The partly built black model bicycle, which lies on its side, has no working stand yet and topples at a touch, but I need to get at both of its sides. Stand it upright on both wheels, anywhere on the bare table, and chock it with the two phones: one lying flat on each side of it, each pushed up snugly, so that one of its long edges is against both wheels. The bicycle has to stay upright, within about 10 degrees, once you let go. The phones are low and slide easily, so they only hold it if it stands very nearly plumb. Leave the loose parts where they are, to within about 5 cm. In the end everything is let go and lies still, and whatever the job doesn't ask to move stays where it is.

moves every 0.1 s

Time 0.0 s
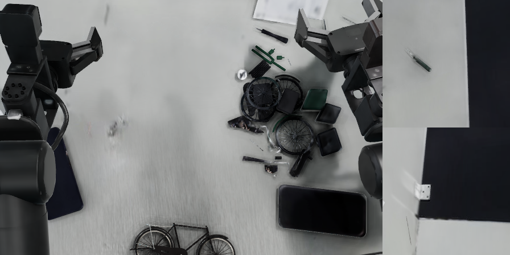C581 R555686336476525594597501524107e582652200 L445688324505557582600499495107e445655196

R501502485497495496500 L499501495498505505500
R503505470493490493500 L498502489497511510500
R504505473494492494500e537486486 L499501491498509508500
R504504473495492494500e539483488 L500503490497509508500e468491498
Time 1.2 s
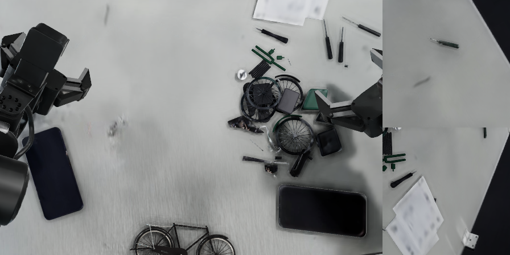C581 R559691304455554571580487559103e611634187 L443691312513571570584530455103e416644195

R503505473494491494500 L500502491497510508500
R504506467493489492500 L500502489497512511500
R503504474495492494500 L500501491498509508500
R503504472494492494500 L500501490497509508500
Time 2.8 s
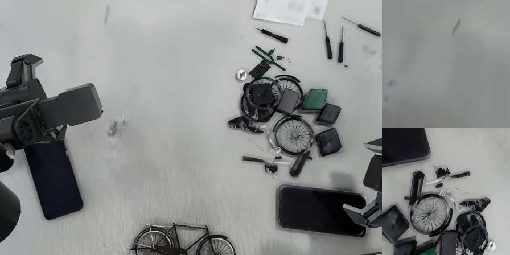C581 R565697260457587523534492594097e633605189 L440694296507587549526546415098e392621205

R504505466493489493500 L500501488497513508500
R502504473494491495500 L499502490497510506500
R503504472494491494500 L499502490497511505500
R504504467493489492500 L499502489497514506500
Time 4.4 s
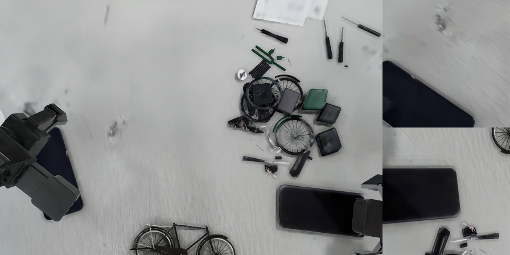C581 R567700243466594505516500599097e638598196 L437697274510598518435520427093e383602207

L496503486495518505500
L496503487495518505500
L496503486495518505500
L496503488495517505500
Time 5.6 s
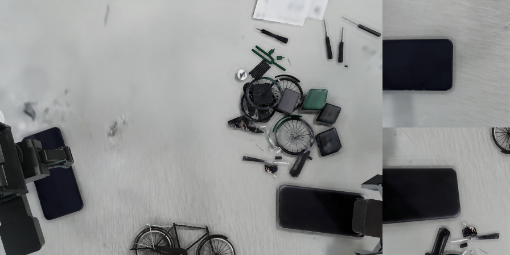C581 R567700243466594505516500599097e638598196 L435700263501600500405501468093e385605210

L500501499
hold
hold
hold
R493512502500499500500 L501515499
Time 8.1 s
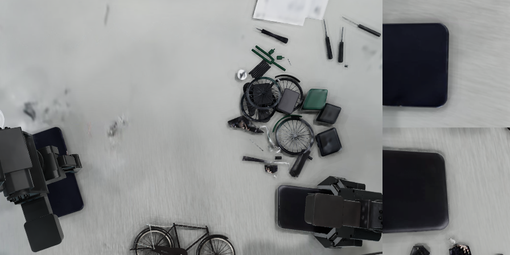C581 R557720246466594504512500599078e630620202 L435721263500600500406500467073e391618213

hold
hold
hold
hold
L501486500500499500490
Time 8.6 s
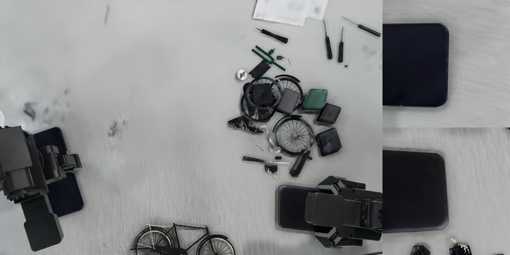C581 R557720246466594504512500599078e630620202 L435721263500600499406500467073e390618213

L501471500
L500472503
L506482508501493500490
L512488512501486500490
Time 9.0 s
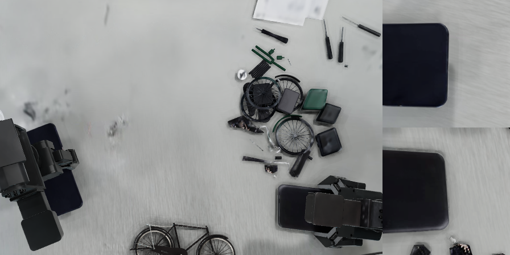C581 R557720246466594504512500599078e630620202 L436712264499600499409499460073e389615212

L518494514501482499490
L521498514501481499490
L521500514501481500490
L521500514500481500490
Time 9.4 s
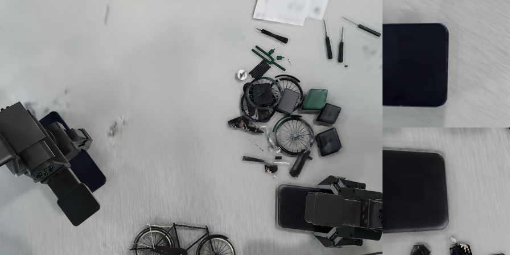C581 R557720246466594504512500599078e630620202 L443712270499600500423499436073e392621213

L522500514500481499490
L522499515501481499490
L521499515501481499490
L521499515500480499490
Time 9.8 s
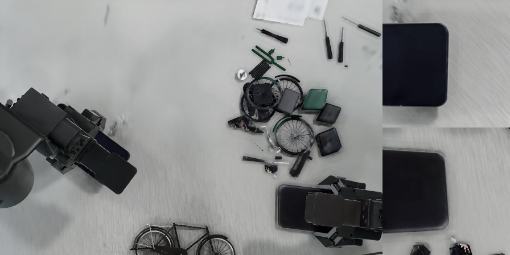C581 R557720246466594504512500599078e630620202 L451712276500600500444500417073e399630214

L521499515500480500490
L520500515501480500490
L520501515501481499490
L519501515500481499490
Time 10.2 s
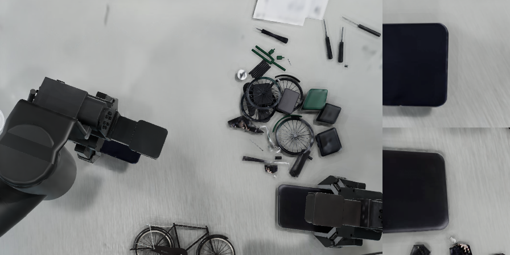C581 R557720246466594504512500599078e630620202 L459712282500600500469500405073e409639217

L519500515500480500490
L519499516501480500490
L520500516500480500490
L520500515500480500490
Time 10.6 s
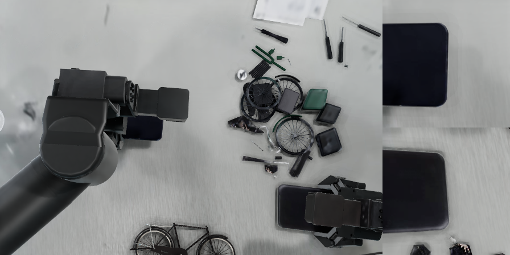C581 R557720246466594504512500599078e630620202 L467713288500600500498500400073e421646221

L520500516501481500490
L520500515500481500490e528506520
L519500516500480500490e528504522
L519499517501481500490
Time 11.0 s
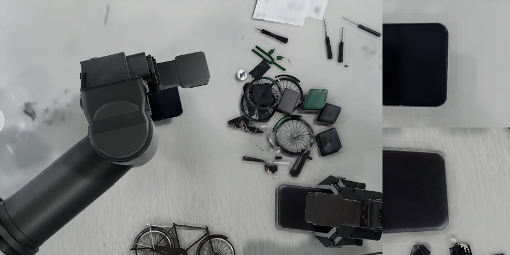C581 R557720246466594504512500599078e630620202 L474713294500600500527500404073e433649228

L517506514501484500490
L514512511500486500490
L506517507500492500490
L501520504e508501500
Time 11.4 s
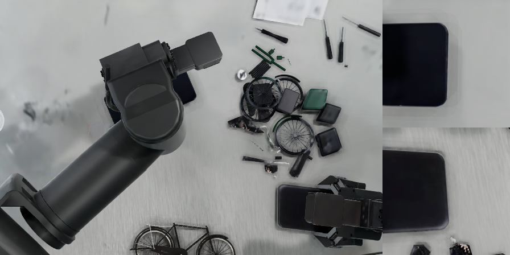C581 R557720246466594504512500599078e630619202 L479718297500600500540500409073e443651231

R498485500 L497515500e501500500
R496470501 L498507500
R495472501 L499502501
R484485506500496500490
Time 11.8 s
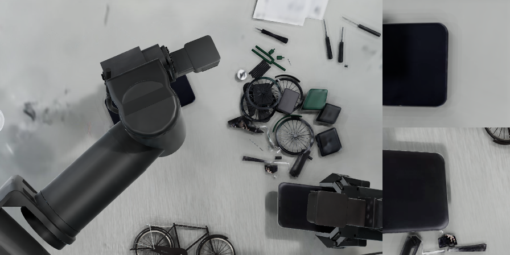C581 R555711247466594503511500599078e631618203 L479721297500600500541500409073e443651231

R473493511500493500490
R468493516501493501490
R467496515501493501490 L499496501500500500517
R466499516501493501490 L499492501500500500517
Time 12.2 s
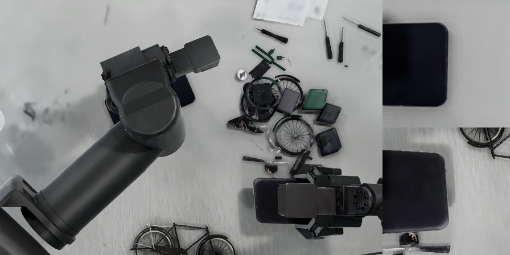C581 R543710251466594500501501600078e626627210 L479721297500600499541499409079e443651231

R464500517501492501490 L499488501501500500515
R475500513501495500490 L499490501501500500505
R475500513501495500490 L498484500499500499500
R471501513500493500490 L497476500498499498500
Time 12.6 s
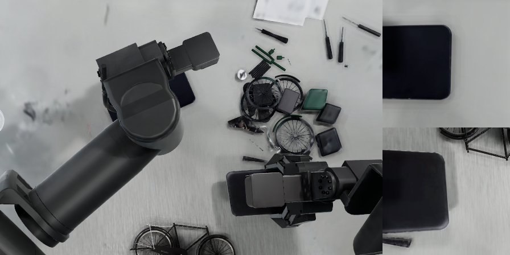C581 R532710255466594497492501600078e618636218 L478715296502600498541498409088e440650232

R464500517501492500490 L496471502498499498500
R476500513501495500490 L498480501
R475500512501495500490 L495484501497500496500e484491509
R471502513500493500490 L492484497493499493500e479490508
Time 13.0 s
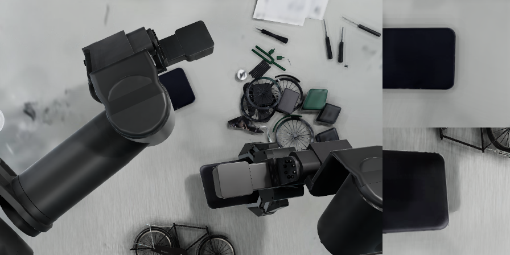C581 R521710260466594494483501599078e610642227 L477708295507599492541490410088e435647236

R464500517500492501490 L487481500493498492500
R477500514501495500490 L492486501496498495500
R476500513501495500490 L492487500495498495500
R471501513500493499490 L492485497493498492500e480488507
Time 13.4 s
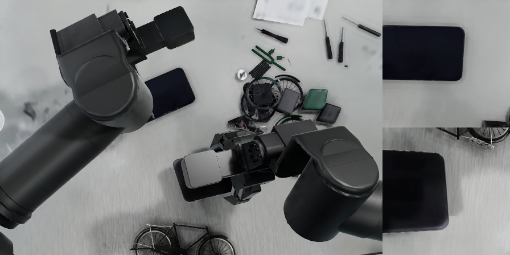C581 R510711264467594490475501597078e600645235 L475703294517597483542477412088e430644237

R464499517501492500490 L487482499493497491500e476485508
R476499513502495500490 L489485502496498495500
R477501512501495500490 L492486500495499495500
R471502513500493500490 L492484497492499493500
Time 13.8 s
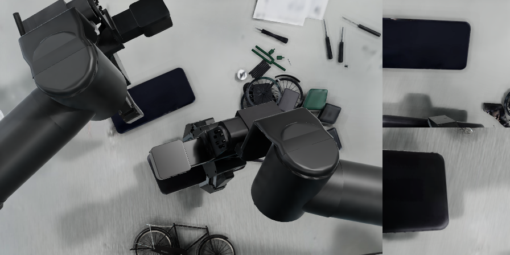C581 R499711268468594488466500594078e590647242 L471697293527593474541465416088e423640239

R464500517501492500490 L487482499492497492500e480485506
R477500512501495500490 L490488500495498495500e483485506
R487511508 L487483500494498493500
R490523506500498500490 L488477495489498488500
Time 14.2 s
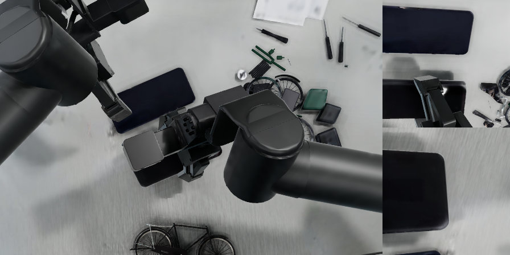C581 R490714272468594486460500592078e582648247 L468691291539585465537450422088e417635240

R493517504 L487484499493497493500e484486503
R498510502 L488486500494497495500e485485505
R500508501 L489483497492498493500
R500508500 L487483499492498492500
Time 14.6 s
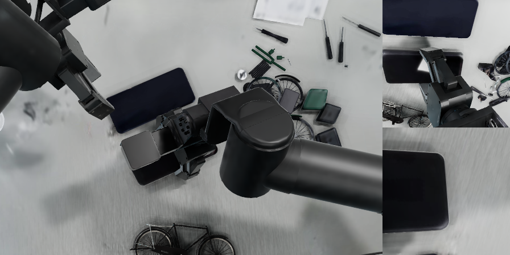C581 R489719273468594486459500591078e580648247 L464684290549576457534438429088e412630241

R499505500 L492490500495498496500
L493492500496498497505
L494491498496499496505e490487503
L492492499496499496500e489486504
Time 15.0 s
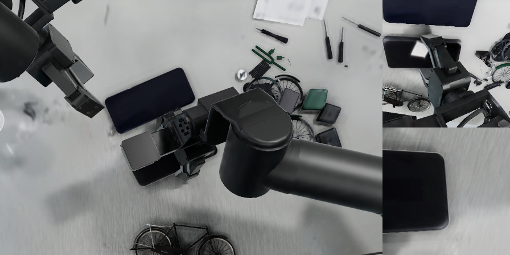C581 R489720273469594486459500591078e579648247 L462681289555569453530431434092e409627242

L492492501497499497500
L494493500497499498500
L495493499497499497500
Re500497506 L495493499497499497500e492487503
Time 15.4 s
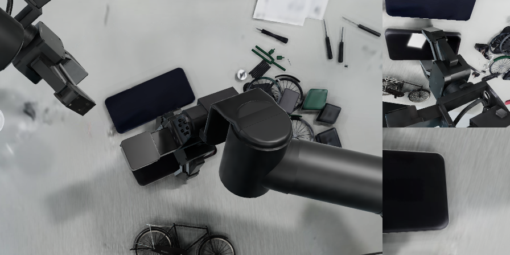C581 R488720273468594486459500591078e579648247 L460678288559564451528427438093e407625242

Re501497506 L495495499497499498500e491485505
R502499501 L494498501
R502500501 L497500501
hold
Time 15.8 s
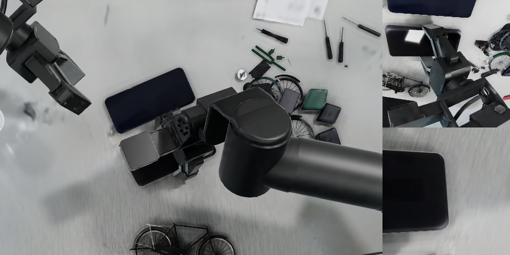C581 R488720273468594486459500591078e579648248 L459677288560563450527425439093e405621243

hold
hold
hold
R501500500500500499514
hold
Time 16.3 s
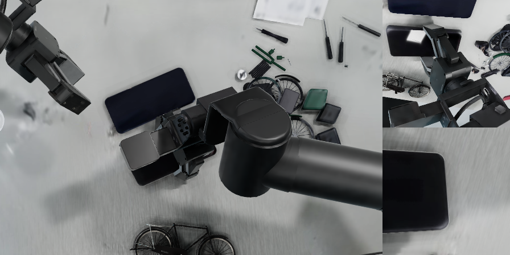C581 R488720273469594486459500591082e579648248 L459677289560563450527426439093e405621243

hold
R500500499500500500494
R500500499500500500490
R500500499500500500492
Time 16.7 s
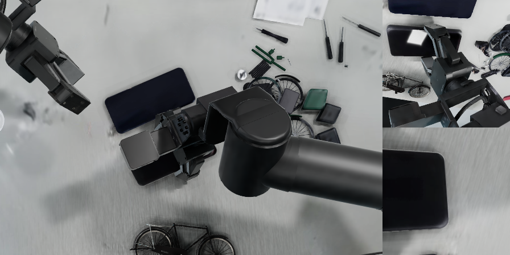C581 R488719273469594486459500591082e579647248 L459677289560563450527426439093e405621243

hold
hold
hold
hold
R500486500500500500512
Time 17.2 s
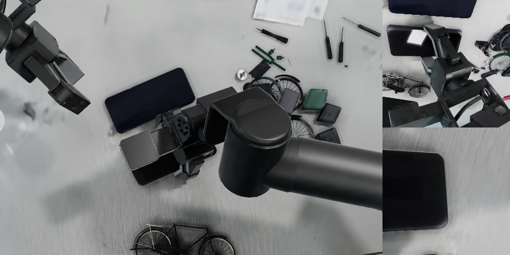C581 R488719273469594486459500591082e580647249 L459677288560563450527426439093e405621243

R500470500500499500512
R499473501500499501509
R500481499502494501500 Le495490504
R502486495502488500500 Le494487505
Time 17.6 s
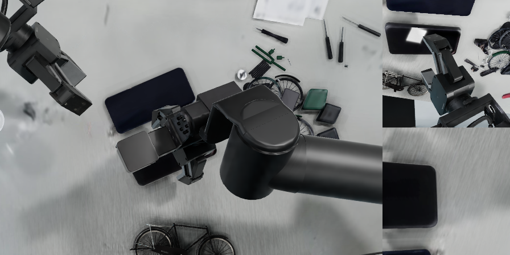C581 R488710271469594485454499589092e582646251 L459677288560562450527425440093e404620244

R501489493504483500500 L498500501
R502494492504481500500
R502498491504480500500
R502498492504480500500 Le497491503
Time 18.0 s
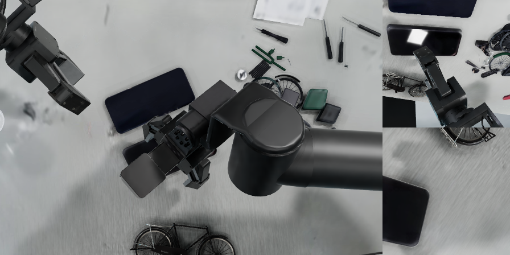C581 R488707267473594482431494573092e584642256 L459677288560562450527425439093e403618245

R503498491504480500500 Le496489504
R503498492504481500500 L498499502
R503498492504481500500 L499500501
R503498492504480500500
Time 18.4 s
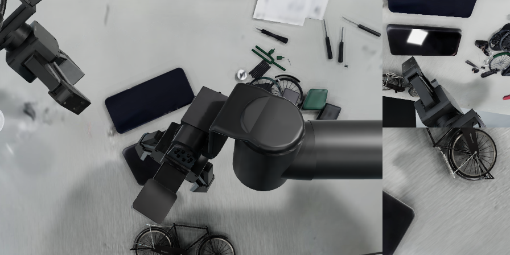C581 R489706262477595479414490550092e585639261 L459677288560563450527425439093e402615246

R503499493504480499500
R503498493505481500500
R502498492505481500500 Le497492503
R501497491504480500500 Le497491503
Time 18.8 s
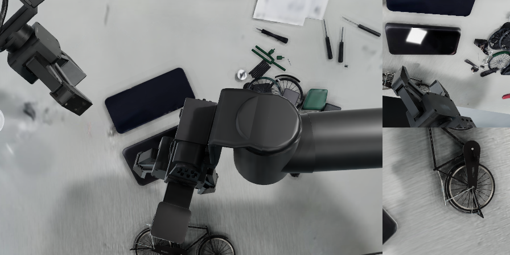C581 R490705258483596479404488523092e584636265 L459677288560562450527425439093e402614246

R501497492504480500500 L497500501
R501497493504480500500
R501498492504480500500
R501498492504480500500
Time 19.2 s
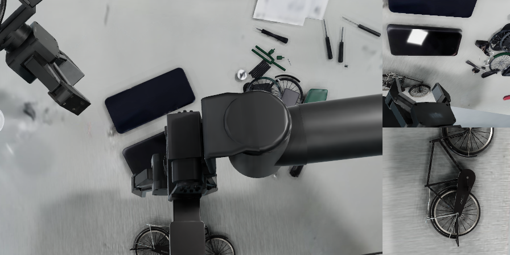C581 R490704254488597480401487494092e581632269 L459677288560563450527425439093e402613246

R501498492504480500500
R501497492504480500500
R501497492504480500500
R501498492504481500500 Le498494503
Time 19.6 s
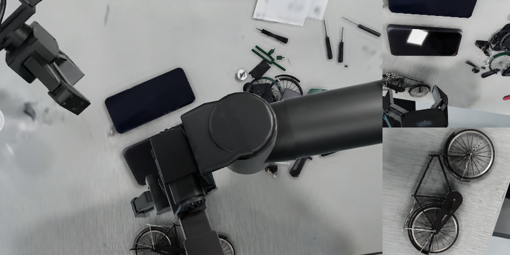C581 R491703250493598482407487466092e576629273 L459677288560562450527425439093e402613246

R501498492504481500500 Le498493503
R501498492504480501500
R500497492505480501500e487497504
R500497492504480500500e486498502
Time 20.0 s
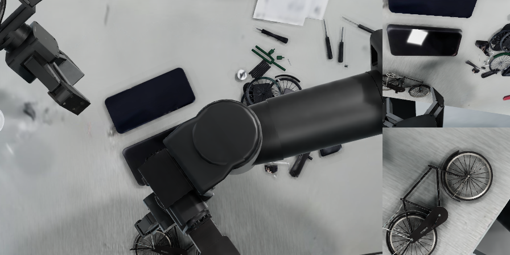C581 R492702246496599486421489440092e571627276 L459677288560563450527425439093e401611247

R500497490503480500500
R500498492504481500500
R500498492504481501500
R500497491504480501500
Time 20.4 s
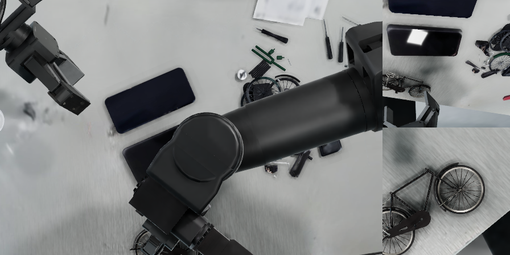C581 R492701241499600491441492420092e565625277 L459677288560563450527425439093e401611247

R501497491504480500500
R500497491504480500500e484501498
R500498492504482500500e487504495
R499498491503485501500
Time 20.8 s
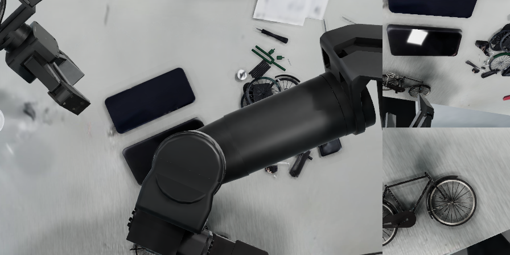C581 R492700238500600496464497407092e559625277 L459677288560563450527425439093e401611247

R499498493502487501500
R500498494502488500500 Le499495502
R499498494503487500500e491505495 Le499494502
R500498494503486500500e491507493
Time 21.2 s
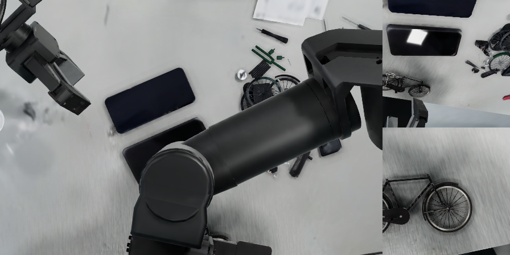C581 R493700235500600500483500402092e555625276 L459677288560563450527425439093e401610248

R499499494500493500500
R498499499
hold
hold
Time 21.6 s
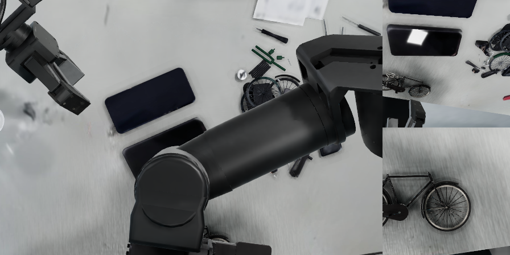C581 R493699234500600500486500401092e554626275 L459677288560563450527425439093e401610248

hold
R502506503500500500483
R504512505500499500483
R507515505500500500470
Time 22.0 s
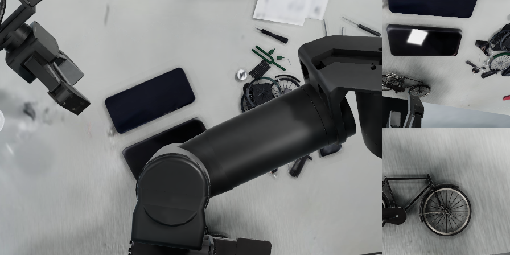C581 R493702236500600500487500401075e554627274 L459677288560563450527425439093e401610248

R508515505500500500479e510513491
R508516505500500500469e510514490
R506516504499501500479
R506515505499500499470
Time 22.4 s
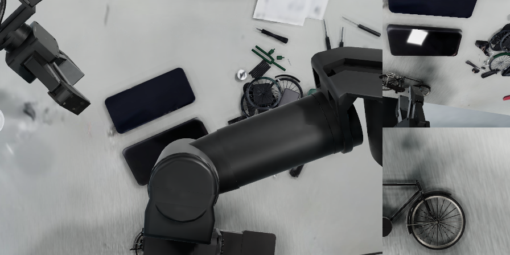C581 R495708238500600500488500401040e558631272 L459677288560563450527425439093e401610248

R507515506500500499480
R505515504500500500482e505509492
R504514501500500500491e505511490
R502511499499501500495
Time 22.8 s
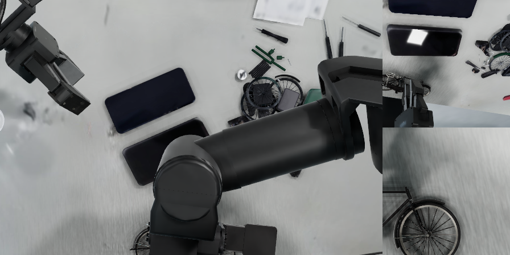C581 R497714239499600500488500401020e559633270 L459677288560563450527425439093e401610248

R502508500
R502508501
R501508501
R501508500
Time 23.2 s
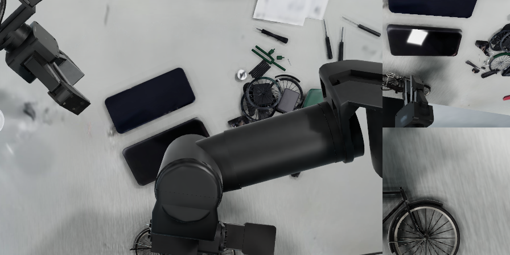C581 R497717240499600500487500401019e559634268 L459677288560563450527425439093e401610248

R501506500e500507493
R501504499e500507493
R500502499
R501501501500500499481
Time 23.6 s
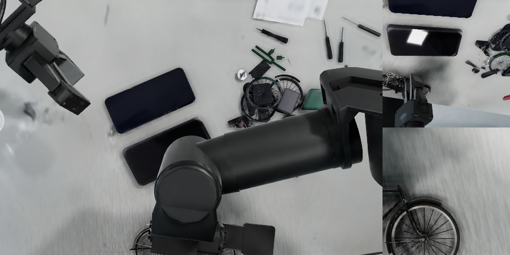C581 R497718239500600500488500401015e559636267 L459677288560563450527425439093e401610248

R501501501500500499481
R500501500500500500490
hold
hold
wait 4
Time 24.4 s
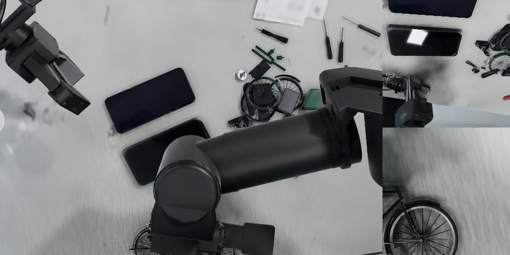C581 R497718239500600500488500401003e559636267 L459677288560563450527425439093e401610248

hold
R500485501
R500470502501500500498
R498476504
R496481514506496501498
